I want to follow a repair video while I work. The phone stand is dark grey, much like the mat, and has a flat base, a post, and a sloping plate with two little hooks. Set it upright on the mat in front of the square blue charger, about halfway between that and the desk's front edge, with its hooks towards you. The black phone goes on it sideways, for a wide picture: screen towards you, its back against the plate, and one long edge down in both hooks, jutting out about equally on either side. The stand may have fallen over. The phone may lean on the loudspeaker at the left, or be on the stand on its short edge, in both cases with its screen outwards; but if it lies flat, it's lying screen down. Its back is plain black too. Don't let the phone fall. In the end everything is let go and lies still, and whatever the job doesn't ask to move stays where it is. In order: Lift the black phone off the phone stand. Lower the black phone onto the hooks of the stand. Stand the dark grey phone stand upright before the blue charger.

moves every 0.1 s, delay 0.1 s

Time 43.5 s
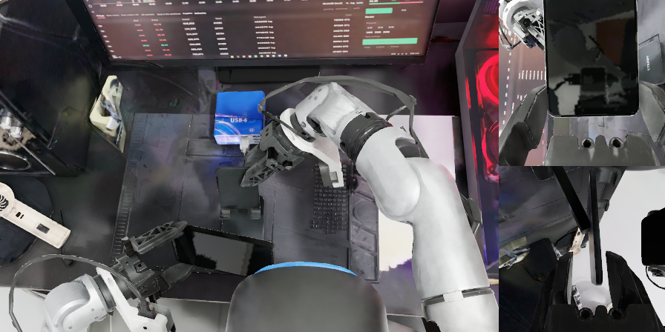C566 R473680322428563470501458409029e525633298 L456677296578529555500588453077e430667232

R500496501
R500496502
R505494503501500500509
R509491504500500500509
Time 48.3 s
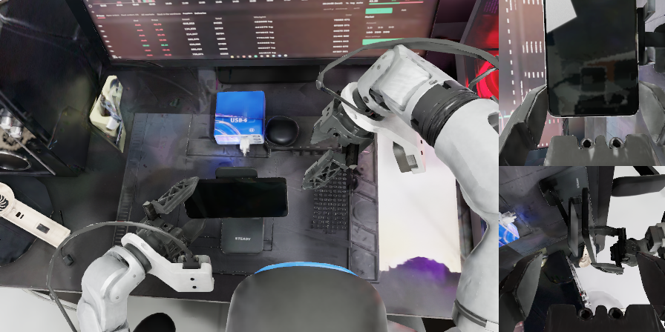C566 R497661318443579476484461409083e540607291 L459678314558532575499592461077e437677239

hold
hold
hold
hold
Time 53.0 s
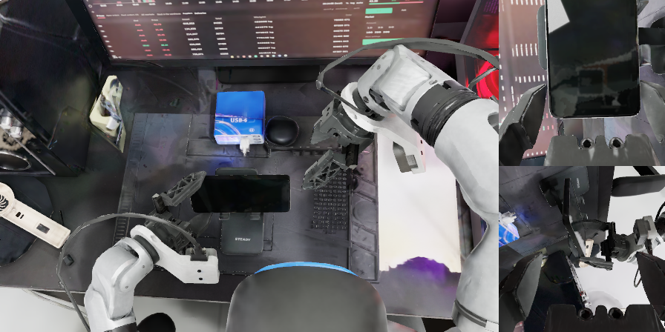C566 R497661318443579476484461409083e540607291 L460684318558533574496592462083e438679242

L499498497
L498498495
L498497494
L498497494
L498497493
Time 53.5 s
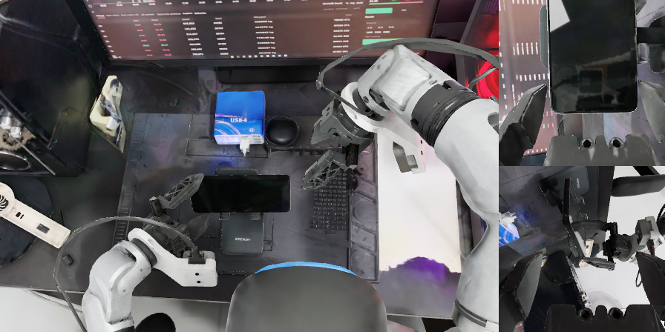C566 R497661318443579476484461409083e540607291 L459683317558533574497592462083e438678241

L496496490
L495495489
L497495492
L497495493
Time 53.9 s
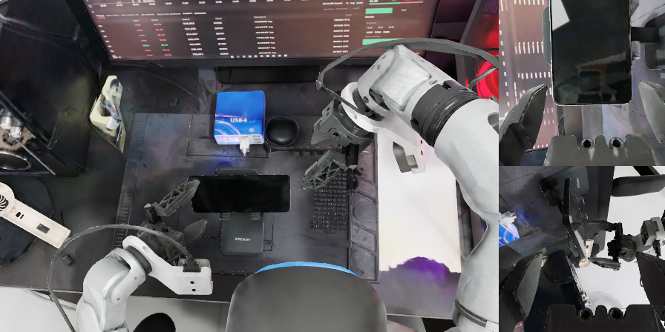C566 R497661318443579476484461409083e540607291 L458682314558533574497592462083e437677238

L496496492
L495496490
L495496491
L496496492
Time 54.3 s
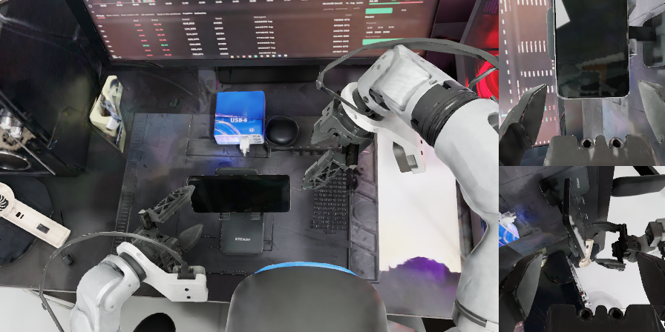C566 R497661318443579476484461409083e540607291 L456681311558533574497592462083e437676236

L496497493
L497498494
L496498495
L496498495
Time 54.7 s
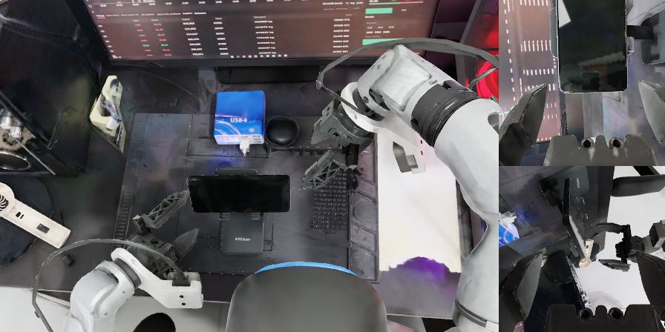C566 R497661318443579476484461409083e540607291 L455680309558533574497592462083e436675234

L496499494
L496499494
L496499495
L495499495
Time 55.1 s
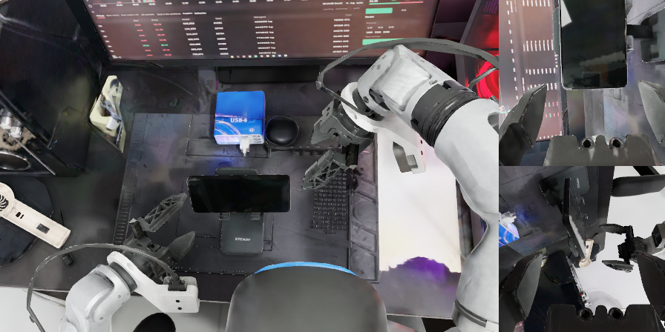C566 R497661318443579476484461409083e540607291 L454679308558532574496593463083e436674233

L495499495
L495500495
L495500495
L495500495
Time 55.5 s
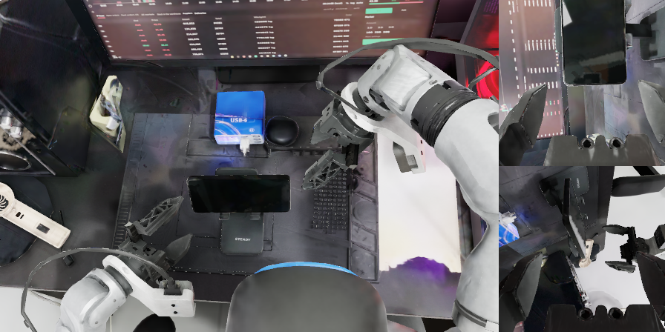C566 R497661318443579476484461409083e540607291 L453678306559532574496593463083e436673232

L495500495
L497500497
L498501498
L498501499
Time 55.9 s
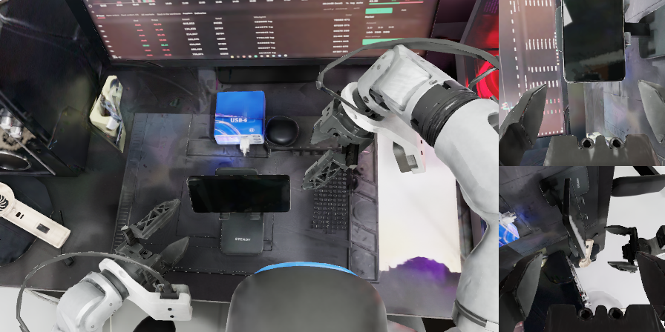C566 R497661318443579476484461409083e540607291 L452677305559532574496593463083e435672231

L498501499
L498502499
L499502499
hold
hold
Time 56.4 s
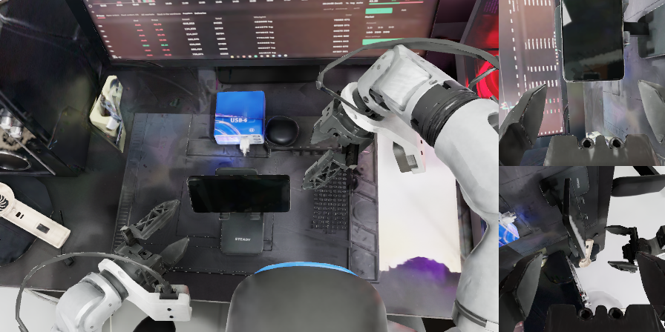C566 R497661318443579476484461409083e540607291 L452678305558532574496593463083e435672231

hold
hold
hold
hold
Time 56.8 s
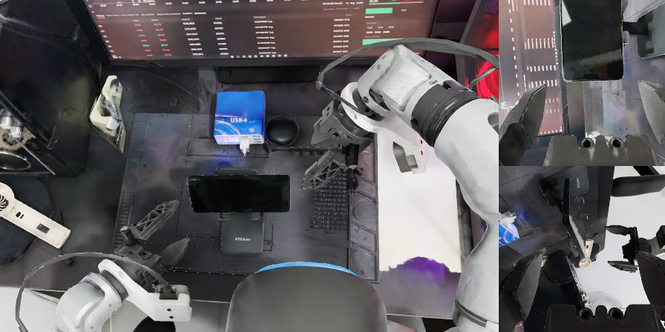C566 R497661318443579476484461409083e540607291 L452678305558532574496593462083e435672231

hold
hold
hold
hold
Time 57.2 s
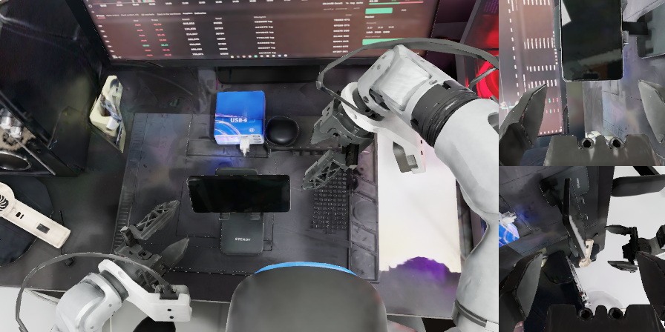C566 R497661318443579476484461409083e540607291 L452678305558533574496593462083e435672231

hold
hold
hold
hold
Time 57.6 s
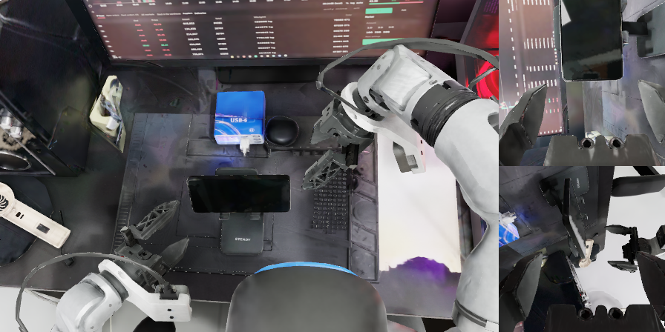C566 R497661318443579476484461409083e540607291 L452678305558533574496593462083e435672231

done
